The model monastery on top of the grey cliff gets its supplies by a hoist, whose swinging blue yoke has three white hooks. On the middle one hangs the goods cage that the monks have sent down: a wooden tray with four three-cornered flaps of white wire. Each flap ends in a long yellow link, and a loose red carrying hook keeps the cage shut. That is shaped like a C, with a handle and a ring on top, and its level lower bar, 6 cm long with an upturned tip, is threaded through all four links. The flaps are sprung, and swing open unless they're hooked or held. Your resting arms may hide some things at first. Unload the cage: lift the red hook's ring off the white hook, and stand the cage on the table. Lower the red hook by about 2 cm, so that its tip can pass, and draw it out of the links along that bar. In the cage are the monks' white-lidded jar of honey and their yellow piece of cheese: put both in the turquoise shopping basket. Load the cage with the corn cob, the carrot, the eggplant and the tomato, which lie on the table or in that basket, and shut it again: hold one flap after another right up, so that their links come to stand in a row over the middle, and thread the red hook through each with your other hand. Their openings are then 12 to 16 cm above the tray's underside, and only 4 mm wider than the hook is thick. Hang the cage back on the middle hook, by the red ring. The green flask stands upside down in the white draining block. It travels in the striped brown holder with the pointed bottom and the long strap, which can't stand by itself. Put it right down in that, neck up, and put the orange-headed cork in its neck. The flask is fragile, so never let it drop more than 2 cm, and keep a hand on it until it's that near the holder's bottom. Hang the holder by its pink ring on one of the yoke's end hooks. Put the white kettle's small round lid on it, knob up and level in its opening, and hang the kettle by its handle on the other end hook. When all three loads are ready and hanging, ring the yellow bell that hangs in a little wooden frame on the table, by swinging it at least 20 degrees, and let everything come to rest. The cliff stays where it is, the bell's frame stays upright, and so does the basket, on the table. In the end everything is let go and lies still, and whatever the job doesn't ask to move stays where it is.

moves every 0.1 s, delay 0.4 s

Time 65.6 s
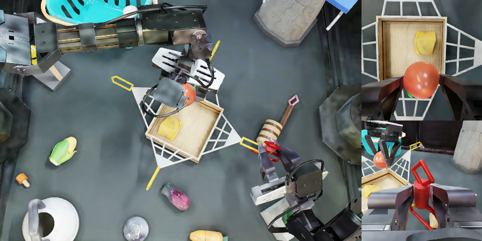C574 R546682290467522592406498467018 L503695321489597477590499456049

L496526494
L497524494
L497521494
L496520494
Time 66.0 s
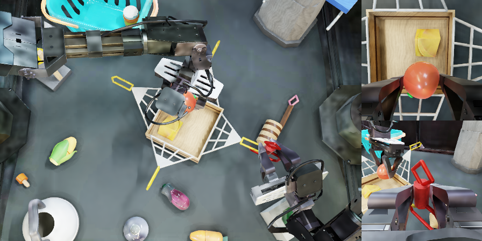C574 R546682290467522592406498467018 L503705321489597476590500456049

L496517494
L498510497500502501490
L499504501501501500490
L498504500
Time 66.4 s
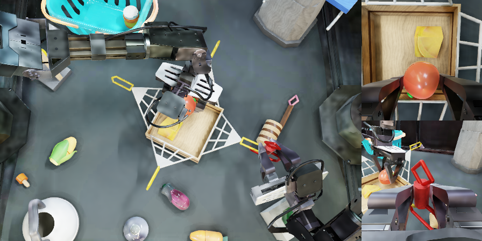C574 R546682290467522592406498467018 L503710321489596476590500456049

L498504498
L498503497
L498503497
L497503497
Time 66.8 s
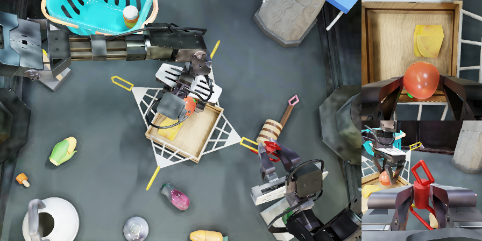C574 R546682290467522592406498467018 L503710321489597477590500456049

L497504497
L498503497
L498503497
L498503497
L498504497
L498503497
L498503497
L499502497
L499501498
L499502498
L499502498
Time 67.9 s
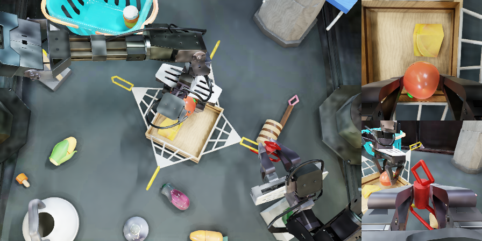C574 R546682290467522592406498467018 L503711321489597477590500456049

L499501498
L499501498
L498502498
L499502498
L499501497
L499501498
L499501498500501501514
L499501498500501501512
L499501498500501500509
L500501498
L500501498
L500501498
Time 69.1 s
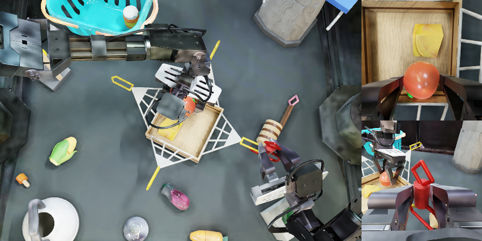C574 R546682290467522592406498467018 L502711321488597477590501456059

L500501497
L499501497
L499502497
L499502498
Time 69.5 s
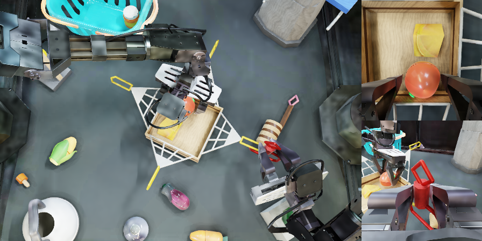C574 R546682290467522592406498467018 L503711321489597477590500456059

L500500497
L499500497
L499501498
L500501497
L500500497
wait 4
L501476498
L501452498500501499500
L499445494505501499500
L497449490510502500500
L492474482515503503500
L488493478518504503500
L489502480520504502500
L489507484520504502500
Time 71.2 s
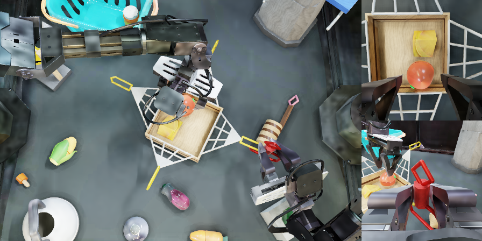C574 R546682290467522592406498467018 L501698320486597482589504454059

L492514491514503501500
L494518496507502501500
L496518500503500501500
L497517501
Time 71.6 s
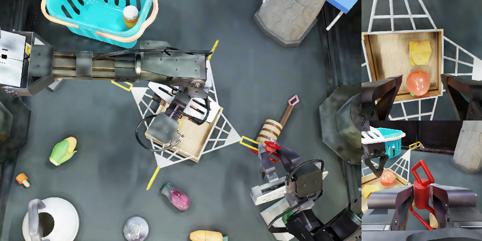C574 R546682290467522592406498467018 L497698312481598505586519452059

L497517500502499501500
L497516500
L497516499
L497517499501500502500
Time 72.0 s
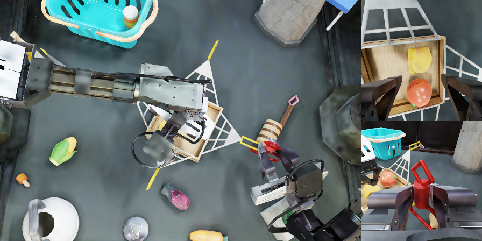C574 R546682290467522592406498467018 L496702310480597511584522451059

L499509500
L501503500500499500500
L500502501
L501502502
